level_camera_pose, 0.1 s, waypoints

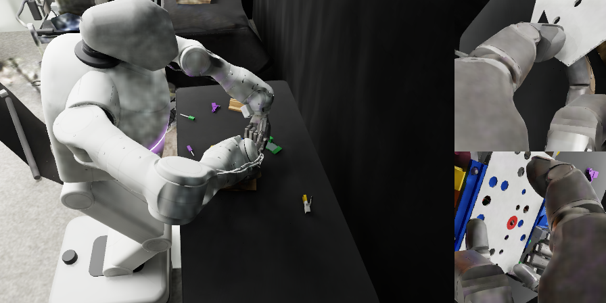R 23 887 771, -52 76 39, -83 -55 -3, 47, tips -51 -67 200, -48 -125 200, -24 -78 97, -5 -82 91, 16 -87 80. L 116 940 891, -33 10 -94, -1 99 11, 7, tips -40 86 191, -40 99 190, -25 77 99, -5 79 94, 14 83 85. Camera 1058, 0 73 69, 100 0 0
R506722443448576539417445497047t500500500i500500500m500500500r500500500l500500500 L529735473467510406499599511007t500500500i500500500m500500500r500500500l500500500

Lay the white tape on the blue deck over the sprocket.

R506722443449576540416445497049t500499500i501502500 L529735473468509406499599510022t498496502i499505503
